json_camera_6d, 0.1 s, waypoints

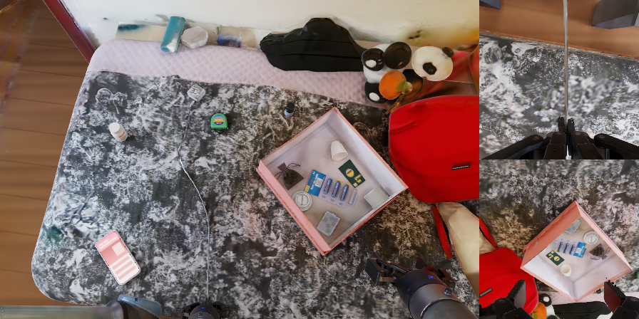R 326 208 766, 6 -18 98, -99 -13 4, 88. L -90 405 1038, -1 4 100, -100 4 -1, 3. Camera 1214, 0 -30 -96
{"right": {"position": [0.326, 0.208, 0.766], "rotation": [-0.126, 0.975, 0.183, -0.990, -0.135, 0.035], "gripper": 0.088}, "left": {"position": [-0.090, 0.405, 1.038], "rotation": [0.043, 0.998, -0.036, -0.999, 0.043, -0.012], "gripper": 0.003}}

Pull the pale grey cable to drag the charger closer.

{"right": {"position": [0.326, 0.208, 0.766], "rotation": [-0.126, 0.975, 0.183, -0.990, -0.135, 0.035], "gripper": 0.088}, "left": {"position": [-0.090, 0.432, 1.107], "rotation": [0.047, 0.998, -0.029, -0.999, 0.047, -0.016], "gripper": 0.000}}
